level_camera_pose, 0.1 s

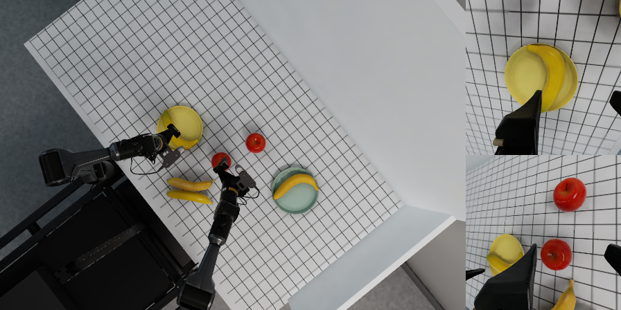R 0 1230 -1, 8 78 63, 60 46 -65, 98. L -249 1259 97, 10 99 8, -73 13 -67, 99. Camera 1368, 0 100 4, 100 0 0
R500808250508578563560546435098 L438815274510599508427513433099

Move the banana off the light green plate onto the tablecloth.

R507812249512582556561539430100 L439815276509598515422517440100
